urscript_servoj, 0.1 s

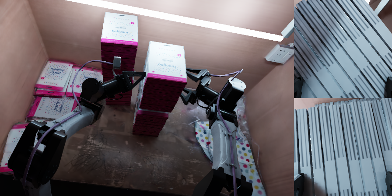R joints -14 99 84 1 -69 84, 469 -187 364, 56 82 -9, -14 -1 -99, 90. L joints -17 110 71 64 44 -76, 458 -34 360, 42 -86 30, -59 -1 81, 89. Camera 9 -8 893, 55 -8 -83, 8 -98 15
servoj([-0.2473, 1.7339, 1.4731, 0.0163, -1.2103, 1.4576]) # right
rq_move(0) # right
servoj([-0.2969, 1.9266, 1.2353, 1.1163, 0.7732, -1.3207]) # left
rq_move(1) # left

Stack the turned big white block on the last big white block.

servoj([-0.2004, 1.7182, 1.4954, 0.0631, -1.2880, 1.4642]) # right
servoj([-0.3497, 1.9233, 1.2426, 1.1908, 0.7820, -1.3179]) # left
rq_move(0) # left
